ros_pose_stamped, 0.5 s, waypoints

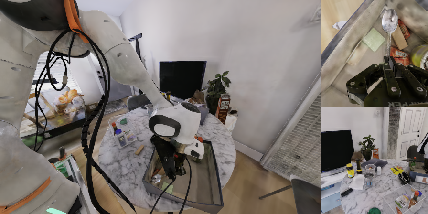R 371 -285 73, -18 11 -98, 51 86 0, 10. Camera 156 -430 567, 66 59 -47, 63 -77 -8
pose: {position: {x: 0.3713, y: -0.2851, z: 0.0733}, orientation: {x: -0.264, y: -0.959, z: -0.027, w: 0.103}}
gripper: {position: 0.0096}

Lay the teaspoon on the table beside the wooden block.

pose: {position: {x: 0.3697, y: -0.2733, z: 0.1627}, orientation: {x: -0.244, y: -0.964, z: -0.025, w: 0.101}}
gripper: {position: 0.0000}
